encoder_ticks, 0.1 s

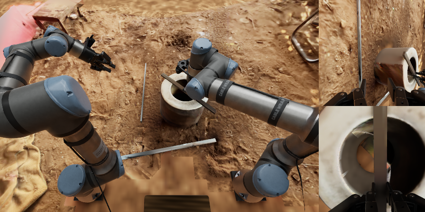R joints -43 -95 -104 -72 90 1, 440 -126 211, -1 -1 -100, 71 -70 0, 22. L joints -66 -101 -92 -97 50 31, 569 316 275, 1 -70 -72, 0 -72 70, 44. Camera -91 35 941, 52 1 -85, 0 -100 -1
1556,972,865,1223,3075,2060,22,1294,894,996,945,2615,2401,44

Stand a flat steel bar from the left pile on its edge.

1556,975,871,1216,3075,2061,0,1292,896,999,942,2615,2399,44
